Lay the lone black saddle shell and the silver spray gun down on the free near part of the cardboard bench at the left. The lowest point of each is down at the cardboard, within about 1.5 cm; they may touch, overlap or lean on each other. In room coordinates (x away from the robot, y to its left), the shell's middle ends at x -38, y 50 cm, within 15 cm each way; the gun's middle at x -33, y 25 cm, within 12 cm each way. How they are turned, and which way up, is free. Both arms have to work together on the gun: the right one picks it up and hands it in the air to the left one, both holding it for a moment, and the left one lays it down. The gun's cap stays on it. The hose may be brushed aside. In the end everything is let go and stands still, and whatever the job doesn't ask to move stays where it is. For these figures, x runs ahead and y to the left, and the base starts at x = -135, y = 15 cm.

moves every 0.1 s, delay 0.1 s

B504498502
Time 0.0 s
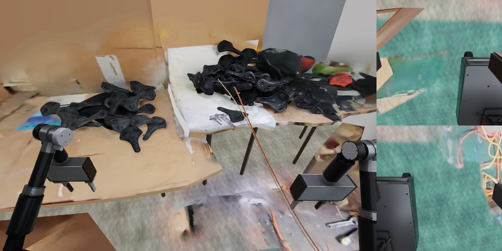C539 R603665331499600500600501499082e614652269 L394666351501600499600499499082e386647284 E500539

R501497502 L502501499 B509495501
R501497502 L502501499 B513493500
R501498501 B516491499
R501498501 B517490499
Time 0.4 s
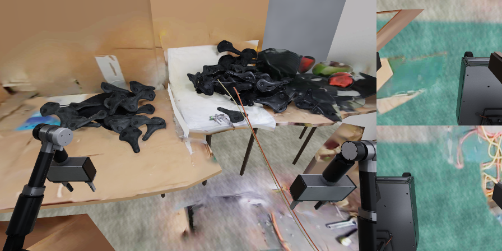C539 R603665331499600500600501499082e614652269 L394666351501600499600499499082e385647284 E500539

R501498501 B517490499
B517489499
B517489499
B517489499
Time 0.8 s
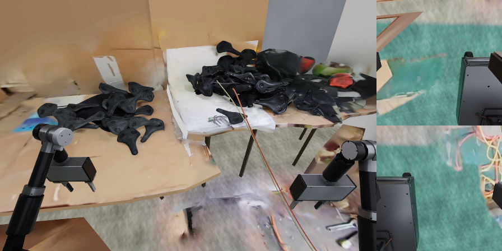C539 R603665332499600501600501499082e614652269 L394666351501600499600499499082e385647284 E500539

B517490499
B517490499
B517490498
B517490498
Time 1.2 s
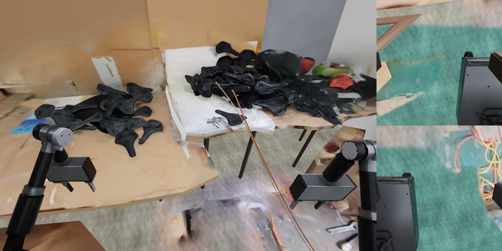C539 R603665332499600501600501499082e614652269 L394666351501600499600499499082e385647284 E500539

B517489498
B517489499
B517489499
B517490498
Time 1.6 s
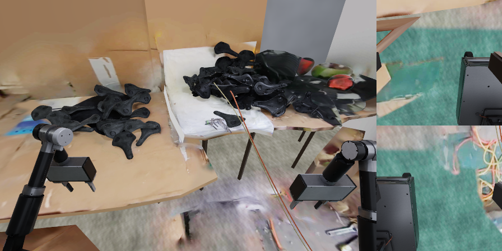C539 R603665332499600501600501499082e614652269 L394666351501600499600499499082e385647284 E500539

B517490498
B517490498
B517490499
B518490499
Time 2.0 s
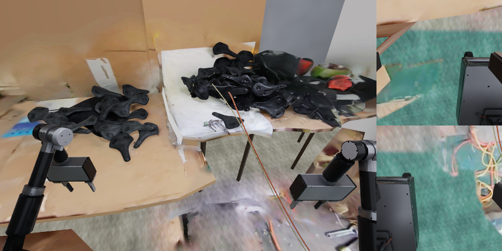C539 R603665332499600501600501499082e614652269 L394666351501600499600499499082e385647284 E500539

B518490498
B518489498
B517489498
B517489498
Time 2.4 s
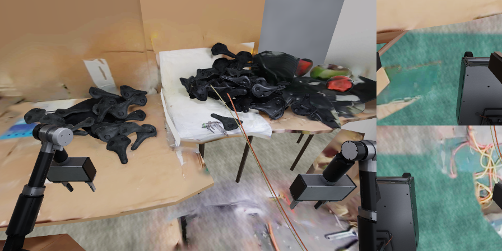C539 R603665332499600501600501499082e614652269 L394666351501600499600499499082e385647284 E500539

B517490499
B517490499
B517490499
B517490498
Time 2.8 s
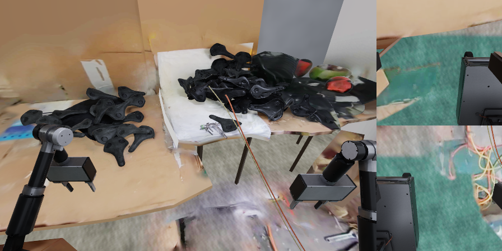C539 R603665332499600501600501499082e614652269 L394666351501600499600499499082e385647284 E500539

B517489498
B517489498
B517489498
B517490498
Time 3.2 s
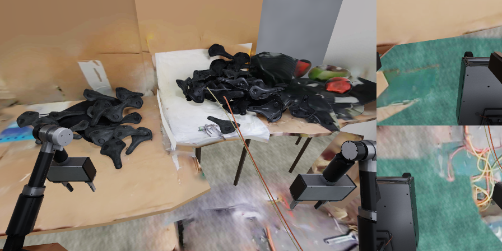C539 R603665332499600501600501499082e614652269 L394666351501600499600499499082e385647284 E500539

B518490498
B518490499
B518490499
B517489498
